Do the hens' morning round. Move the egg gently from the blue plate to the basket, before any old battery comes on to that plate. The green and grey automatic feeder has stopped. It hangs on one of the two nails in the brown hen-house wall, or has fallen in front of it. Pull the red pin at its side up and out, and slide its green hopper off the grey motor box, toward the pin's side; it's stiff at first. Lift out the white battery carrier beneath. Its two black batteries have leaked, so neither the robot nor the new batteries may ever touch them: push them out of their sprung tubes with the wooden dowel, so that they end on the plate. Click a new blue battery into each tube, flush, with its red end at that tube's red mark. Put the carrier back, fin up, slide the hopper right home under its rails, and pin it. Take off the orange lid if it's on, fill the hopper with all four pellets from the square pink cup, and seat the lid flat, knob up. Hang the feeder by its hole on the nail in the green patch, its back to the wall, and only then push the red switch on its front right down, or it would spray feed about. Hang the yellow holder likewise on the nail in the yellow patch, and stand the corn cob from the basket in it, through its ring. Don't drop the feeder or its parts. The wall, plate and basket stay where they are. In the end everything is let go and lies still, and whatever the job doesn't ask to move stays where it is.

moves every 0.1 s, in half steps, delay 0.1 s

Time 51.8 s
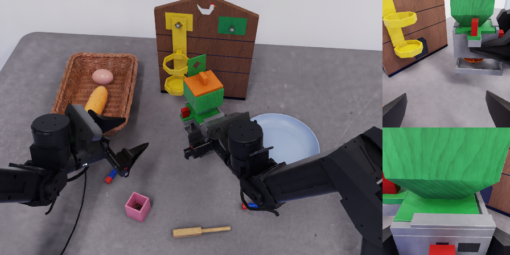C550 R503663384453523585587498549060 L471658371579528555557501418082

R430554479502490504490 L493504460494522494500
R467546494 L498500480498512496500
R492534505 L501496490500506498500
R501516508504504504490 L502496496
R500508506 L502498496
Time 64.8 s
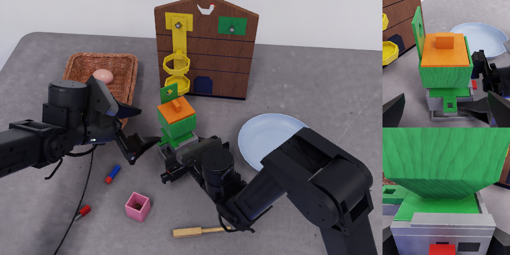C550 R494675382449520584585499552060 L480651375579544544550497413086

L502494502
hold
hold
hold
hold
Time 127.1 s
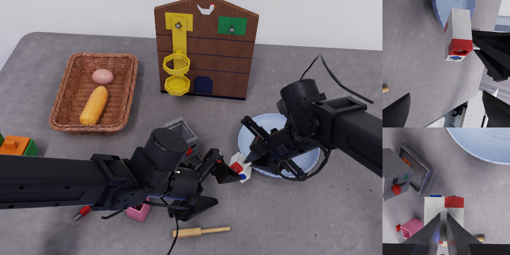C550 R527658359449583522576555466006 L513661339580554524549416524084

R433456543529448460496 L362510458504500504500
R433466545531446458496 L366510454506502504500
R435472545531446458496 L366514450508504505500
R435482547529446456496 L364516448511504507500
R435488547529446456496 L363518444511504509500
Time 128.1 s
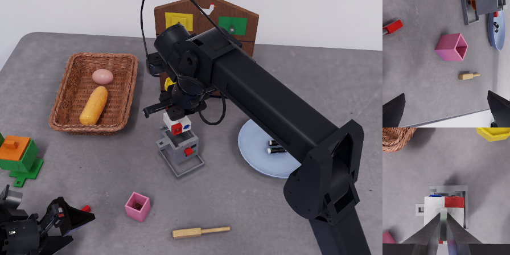C550 R494651380478593530586504551006 L447668322569558544559420512085

R507502508 L509484487520514500500
R504502506 L510488497510506497500
R502502506 L508490497504502494500
R502502506 L508492499502500494500
R502502504 L508492499502500494500
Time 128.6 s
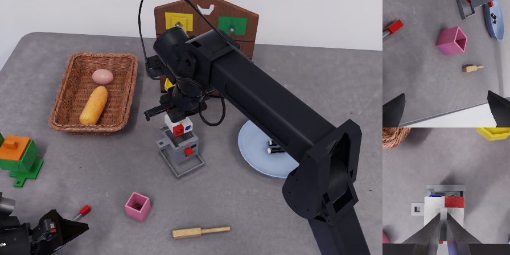C550 R495651380479593532586502551006 L448667320571555544561421502085

L506494500
L504496500
hold
hold
hold
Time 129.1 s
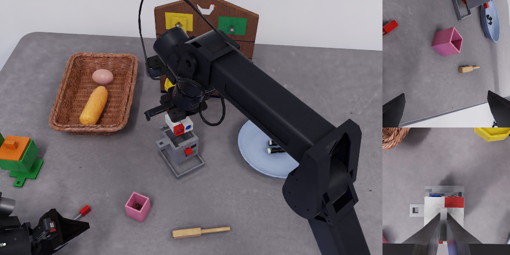C550 R495651381479593532586502551006 L448666321571554545560420502085

hold
R498512502 L489502509506498506500
R496524502500498498496 L475504516511498511500
R496524504 L445508540524496524500
R494522504502496500496 L420512558535496537500
R496514502 L397516574544494553500
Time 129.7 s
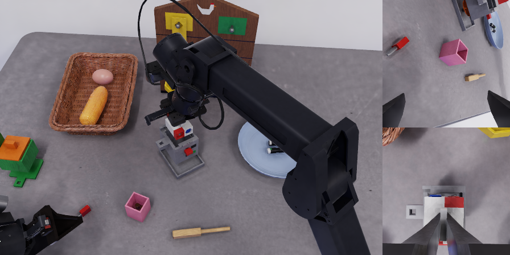C550 R495656381480593531586501552006 L440667327564555554567426495085

L386516581549492558500
R496492500 L380516587549490562500
R498492500 L378516588547488563500
R498494500 L382512585543484559500
R498494500 L386508581540484557500
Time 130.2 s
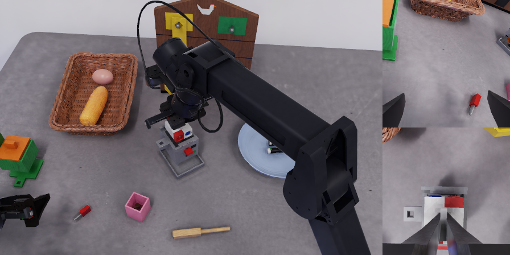C550 R494657381480593532585501552006 L413671348532551580594470482085

R498496498 L403502568534486548500
L418498556529486540500
L445496538520490529500
L460494525514492521500
L477496514507494512500
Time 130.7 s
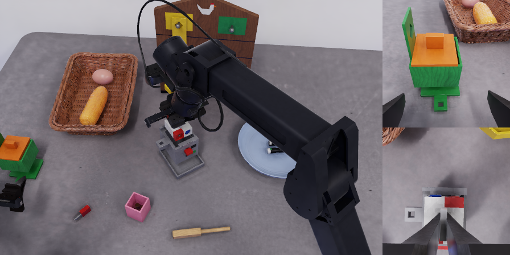C550 R494656381479592532585501552006 L400671357516542589599495484085

L486500505502494506500
L492502501
L494502500
L492502501
L492502501
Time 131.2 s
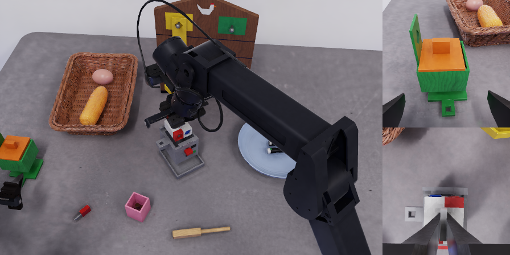C550 R494656381480593532585501552006 L399671357514541590599497485085

L494502500
hold
hold
hold
hold
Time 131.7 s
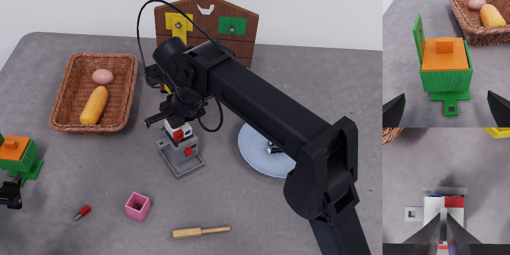C550 R494656381480593532585501552006 L399671358513542590599498487085

R500502500 L503506512
R502502500 L506512524
R500506500 L505520544
R500510502 L504524558
R500516502 L502518558
R500518502 L500510550504496504500
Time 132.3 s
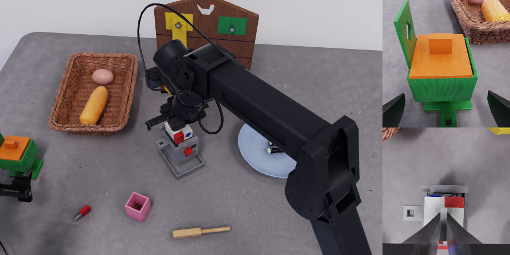C550 R495659381480593531585501552006 L401677367514543589599496486085

R498514504 L499506534
R498512504 L498504522
R500508504 L499500512
R500506502 L498500504
hold
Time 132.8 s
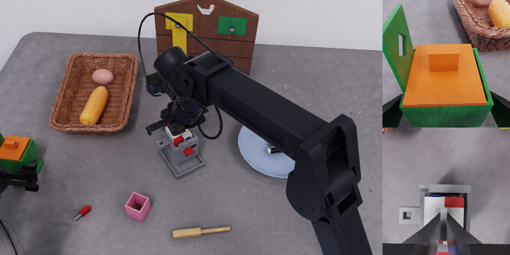C550 R494662381480593531585501552006 L401679372513542590599497487085

hold
hold
hold
R502502502 L500500502500500500460
R502506502 L500498502500500500460
R500522502 L500500500500500500460
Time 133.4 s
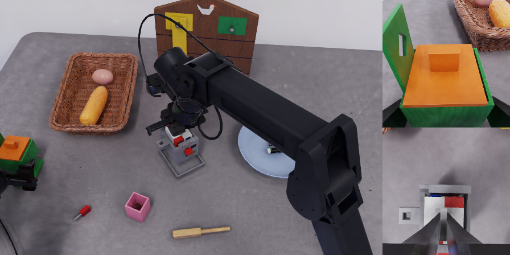C550 R495662381480593532585501552006 L401679372513542590599497487064

R500536504 L500500500500500500460
R498540504 L500480500500500500460
R498536506 L500460500500500500460
R498526504 L500452502
R498518504 L502458500
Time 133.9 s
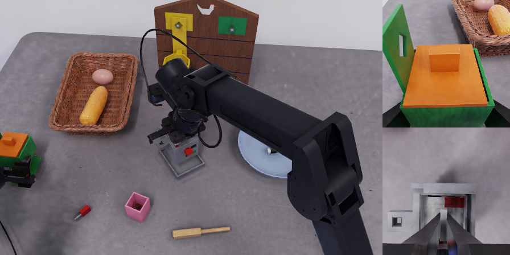C550 R495670381479593532585501552006 L400672372512542590599498488064

R498512502 L504478498
R500508502 L502490500
R500508500 L500496502
R500508500 L498492504
R500508500 L498492504
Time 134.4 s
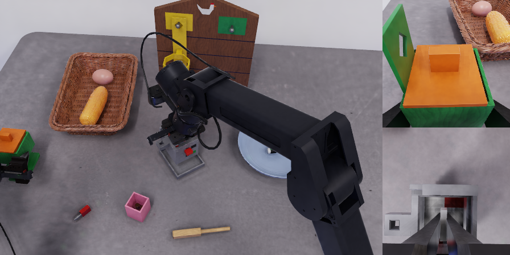C550 R494670381479592532585501552006 L401671371513543589599496488064

R500508500 L500492504
R500506500 L500494504
R500504500 L500494502
L500496502
hold
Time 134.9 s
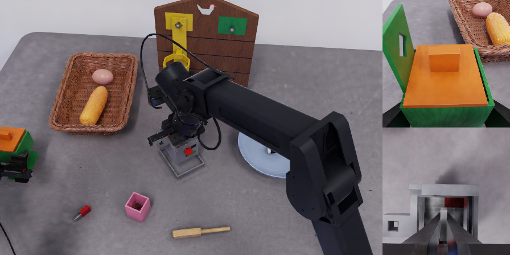C550 R494671381480593532585501552006 L401670372512543590599497488064

hold
hold
hold
R500500500500500498520 L514492501500506500490
R500500500500500498520 L528484500500510500490
R502492500500500500514 L562466499500522498490
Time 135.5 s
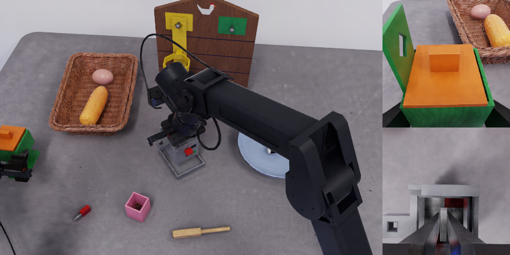C550 R494671382480593532585501552023 L403668372515542590599497485064

R502484498 L590454497498532498490
R504458496 L618448495498542498490
R504434494 L630454494496546500490
R523420466513500507500 L636462492494548500490
R543414438525498514500 L634464492494548500490
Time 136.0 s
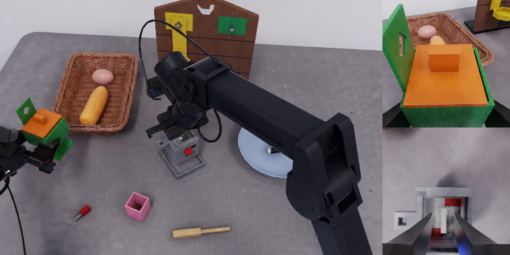C550 R498660377477591535585501553024 L433654372547541578586498449064

R545430432548498526500 L636470494496548500490
R541454439563498535500 L638474493498548500490
R529490458569500541500 L638484493498550500490
R516504475571500543500 L636490496498550502490
R502528496569502543500 L614506499498540502490
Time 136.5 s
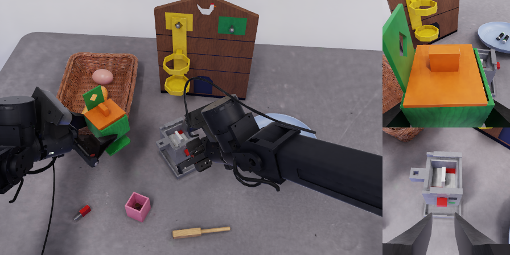C550 R507658362459563565584499554024 L464649371572542555561497421064

R490540507567504543500 L592520503500530500490
R485536515553504538500 L555526508500514500490
R483520519542504531500 L531524512
R487502519530502522500 L517518515
R493500509519502515500 L511518513
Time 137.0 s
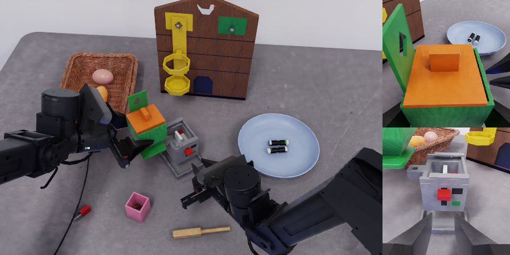C550 R505672364449527582585499553024 L478655373580542544550496413064

R496492504511502509500 L507514508
R502494500504502504500 L502510504
R504496500 L500506504
L498504504
L498504502
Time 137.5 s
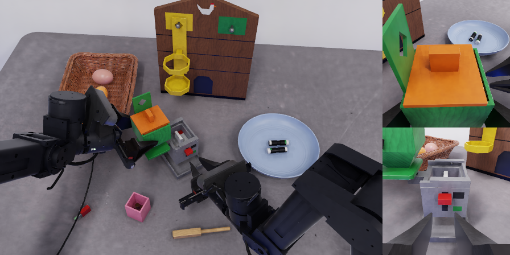C550 R504671365449522583585500553024 L479656373579542544550497413064

L498504502
hold
hold
hold
hold
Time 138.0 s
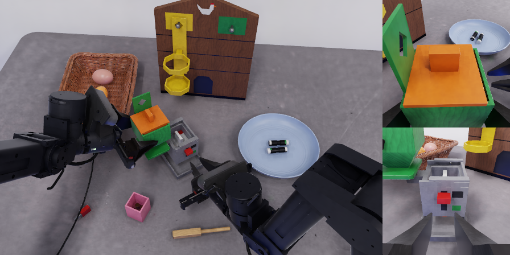C550 R505671365449521583585500552024 L479656374579542545551497414064

hold
hold
R500500500500500500540
R500500500500500500540
R496500504500500500540
R495500508500500500527
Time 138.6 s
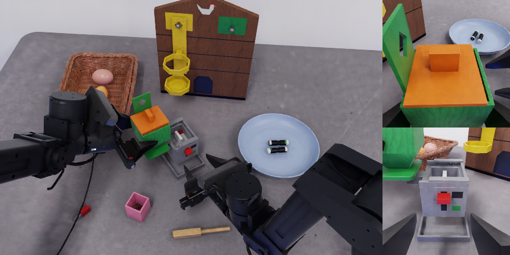C550 R505671365449521583585500552069 L479657374579542545551497414064

R487504519500500500515
R484510527500500500505
R477514538
R471514546
R468516549
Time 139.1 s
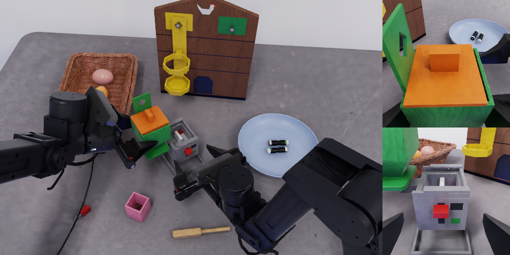C550 R500672374450519585586500551084 L479657374579542545551497414064

R469518546
R473518536
R478516530
R483514519
R489512513
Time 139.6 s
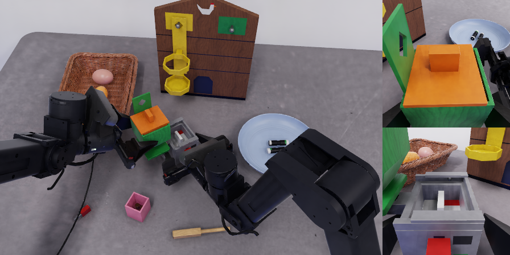C550 R495674381450520584586500551084 L479657374579542545551497414064

R492510507
R494508502
R496508500
R496508500
R496508500
R496506500
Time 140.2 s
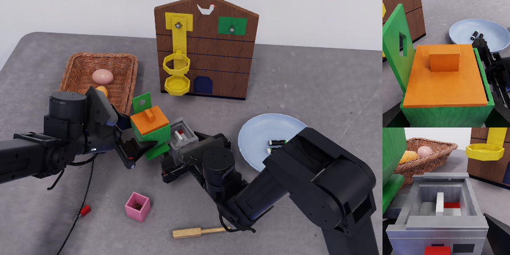C550 R495674382450520584586500551084 L479657374579542545551497414064

R498506500
hold
hold
hold
hold
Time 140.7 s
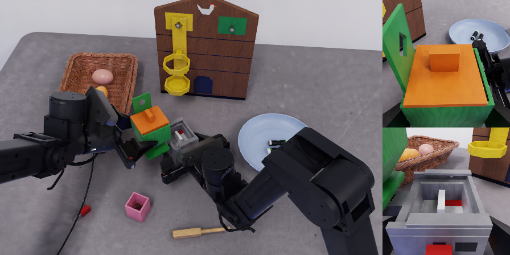C550 R495675382449521584586500552084 L479657374579542545551497414064

R500500500500500500460
R500500500500500500460
R500500500500500500460
R500500500500500500460
R500500500500500500460
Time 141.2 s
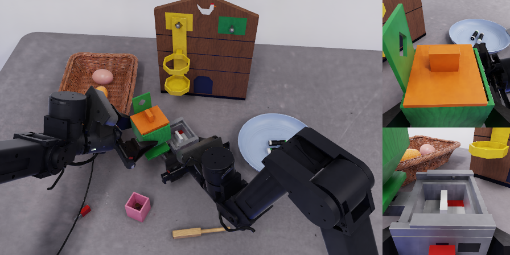C550 R494675382449521583585500552060 L479657374579542545551497414064

R500500500500500500460
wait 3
L502500500
L506504502
L508506503
L511506507500498500490
L513502509
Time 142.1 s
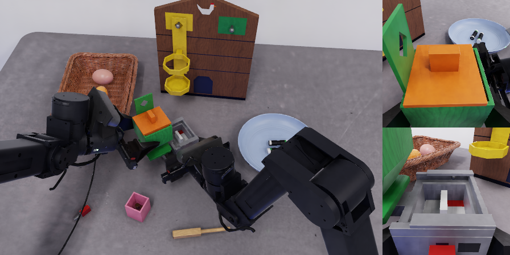C550 R494675382449521583585500552060 L481658374579543545551497414064

L517500511
L517500513
L519500515
L521500512
L525500516
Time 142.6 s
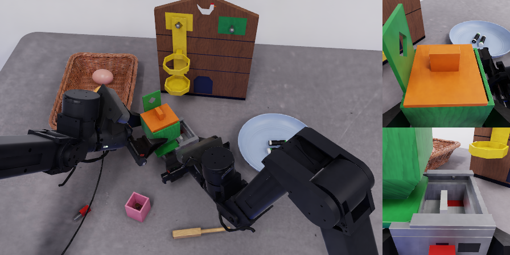C550 R494675382449521583585500552060 L485658377579542545551497414064

L527500518
L527500518
L527500516
L523500514
L519500513
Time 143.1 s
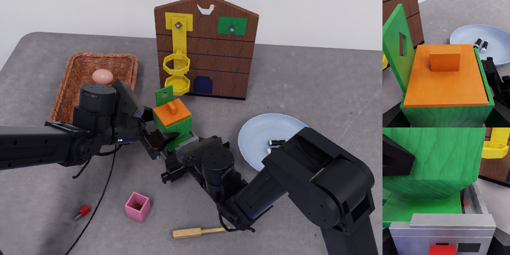C550 R494675382449521583585500552060 L491658381579543545551497414064

L513500509
L508500505
L504500504
hold
hold
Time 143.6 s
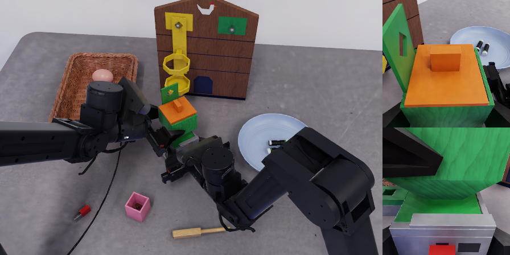C550 R494675382449521583585500552060 L493658382578543545551497414064

hold
L500500500500498500517
L500500500500498500517
L492496497500498500515
L481496491
L462488477
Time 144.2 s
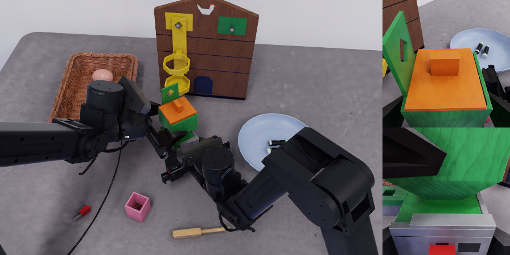C550 R494675382449521583585500552060 L493656382579541546552498414080

L445484464
L432496451483496513500
L427514441468490525500
L427540437453484538500
L429554439445482544500
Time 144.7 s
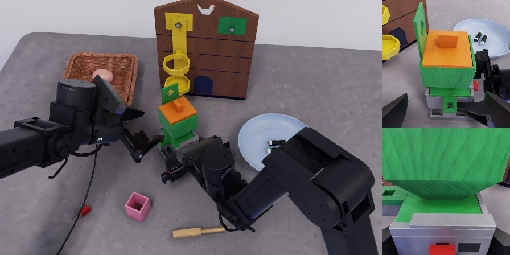C550 R494675382449521583585500552060 L477654371568560543559491420080

L429560439444482550500
L427560435444484552500
L425556434446486556500
L427554431446490556500
L427548431448494558500
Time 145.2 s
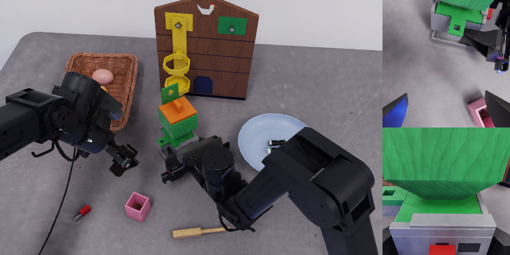C550 R494675382449521583585500552060 L462666360531593518573488432080

L427546431448496560500
L431540433452500558500
L433534437456502554500
L442526446463502545500
L450520454469502537500
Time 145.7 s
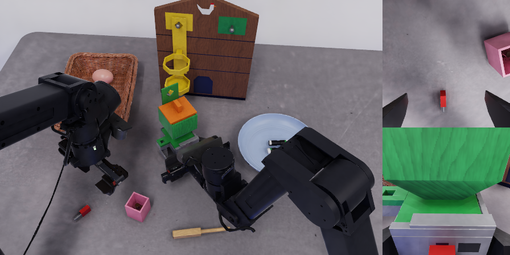C550 R494675382449521583585500552060 L449674349493599487575497434080

L465510465478502526500
L474504472483502517500
L485500481491502511500
L489500485492500507500
L491498485494500504500
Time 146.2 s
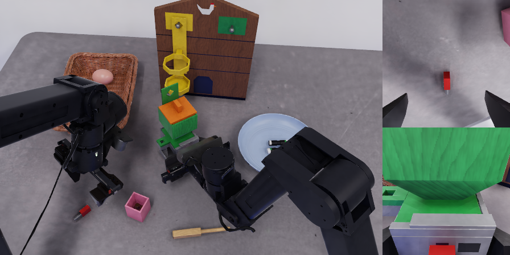C550 R494675382449521583585500552060 L446676346485597482575499433080

L491498485494500504500
L491498487494500504500
L491498487494500504500
L493498488494500502500
L495500492
L498500496
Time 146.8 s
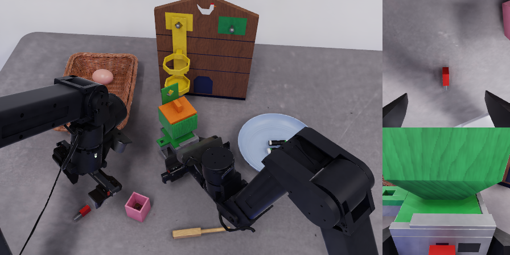C550 R494675382449521583585500552060 L445675345483596479575499433080

hold
hold
hold
L496520496500500500460
L491538493500500500460
L489556493502500500464
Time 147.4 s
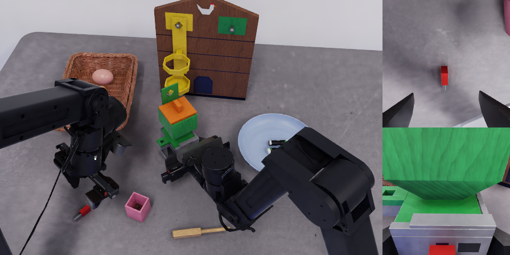C550 R494675382449521583585500552060 L444679343483596478575498434047

L490564495502500500483
L494550498502502500494
L496532502
L498514504
L498506504
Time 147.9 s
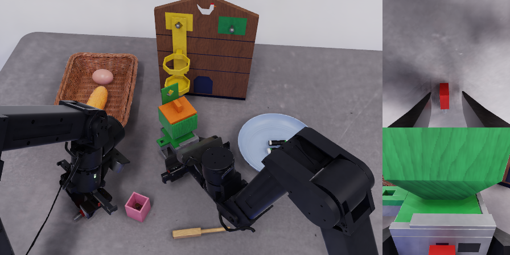C550 R494675382449521583585500552060 L442689341483596478575498434031

L500502504
hold
hold
L500500502502500500469
L500500502502500500469
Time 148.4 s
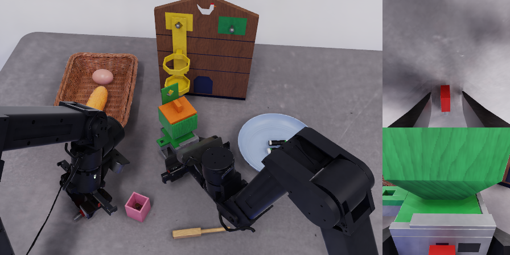C550 R494675382449521583585500552060 L442689342483596479575499433017

L500500500500500500483
L500500500500500498493
L500500500500500498493
L500500500500500500493
hold
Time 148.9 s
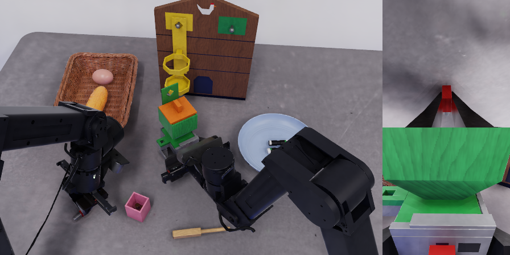C550 R494675382449521583585500552060 L442689342482596479574499433009

hold
L500488500
L500476500
L511450507509496489493
L521430516518494477493
L542434529531492460492
L555450538538492447492
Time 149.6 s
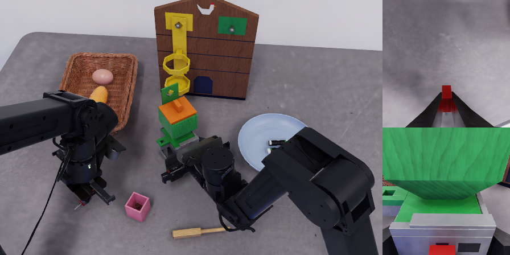C550 R494675382449521583585500552060 L445677345496599491577497436009

L564460547544494440493
L568460555547498438493
L571456557551504438493
L571452559553506438493
L571446561556512440493
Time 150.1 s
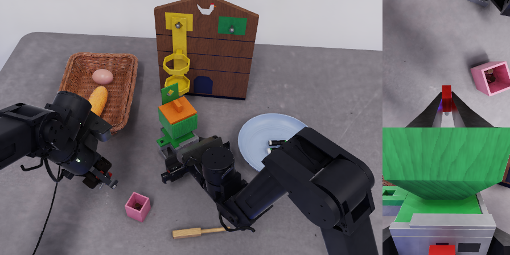C550 R494675382449521583585500552060 L459669355541588525574485434009

L571442563558514439493
L571438561562520443493
L571434561564522445493
L573436561562524451493
L573442559561524457493
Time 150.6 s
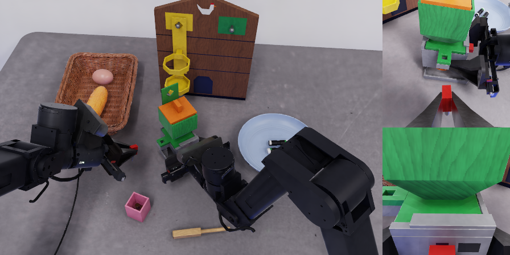C550 R494675382449521583585500552060 L474660368575547546557489419009

L558464544542516473493
L544482529523508484492
L531494518510504493492
L523498516506502496493
L515496513506500498493
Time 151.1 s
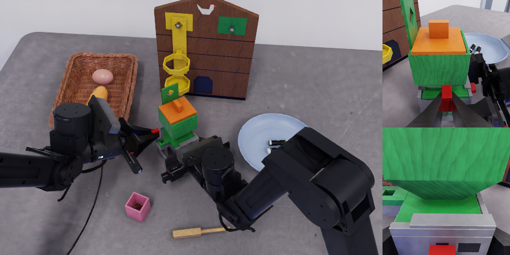C550 R494675382449521583585500552060 L484658374583530547550496413009

L511496509
L507494508
L504492506
L502492504
L502492504
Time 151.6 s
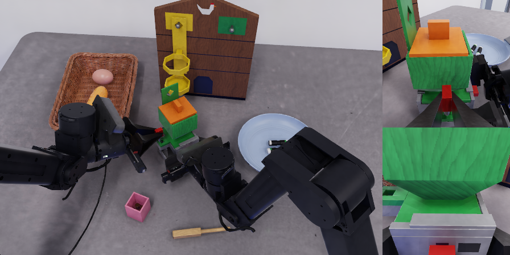C550 R494675382449521583585500552060 L485659375583530547550497413009

L502492504
L502492504
L502494504
L502496502
hold
hold
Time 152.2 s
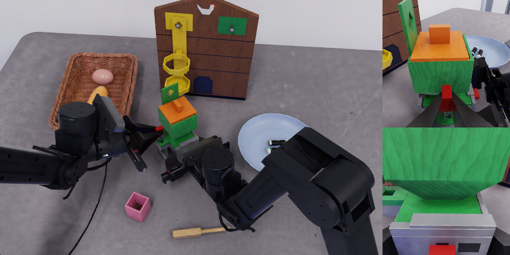C550 R494675382449521583585500552060 L485657375583528548550498414009

hold
L502500500
L502502500
L502506502
L504510502
L502514502
L502516500
L500518500
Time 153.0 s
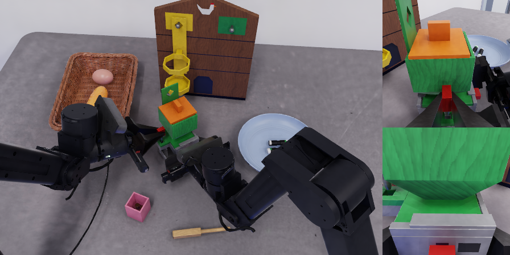C550 R494675382449521583585500552060 L486660376583528548550498414009

L500518500
L500516500
L500516498
L498512498
L498508500
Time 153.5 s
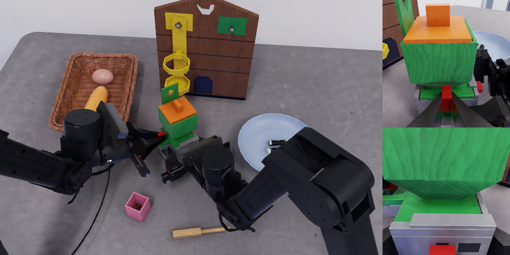C550 R494675382449521583585500552060 L486663376583528548550498414009

hold
hold
hold
hold
R500500500500500500521 L500502498500500500540
R502500500500500500521 L500502498500500500540
